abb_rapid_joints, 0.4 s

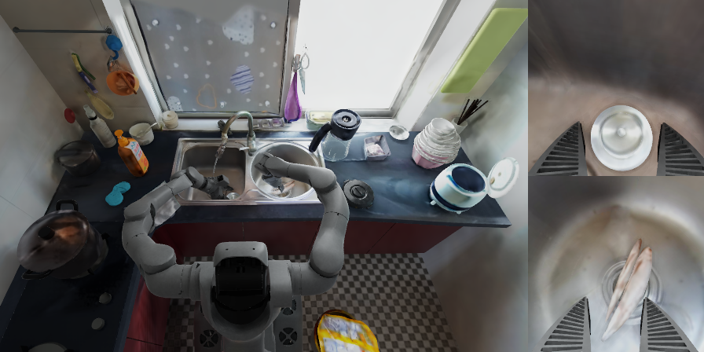R joints 39 -23 -118 -75 170 9 -63, 625 -151 55, 25 -20 -95, -63 -78 0, 75. L joints -11 43 84 -71 -35 19 -46, 580 86 8, 13 -56 -82, -97 -23 0, 104. Camera -195 -36 1329, 57 -3 -82, -2 -100 2
T_ROB_R: MoveAbsJ [38.6,-22.7,-118.0,-75.2,170.1,8.8,-63.1], vmax, fine, tool0;
T_ROB_R: g_MoveTo 75.3;
T_ROB_L: MoveAbsJ [-10.6,43.3,84.4,-71.1,-34.8,18.7,-46.3], vmax, fine, tool0;
T_ROB_L: g_MoveTo 104.4;

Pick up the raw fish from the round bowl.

T_ROB_R: MoveAbsJ [39.5,-23.6,-119.7,-77.4,171.6,13.5,-63.4], vmax, fine, tool0;
T_ROB_R: g_MoveTo 76.4;
T_ROB_L: g_MoveTo 106.4;
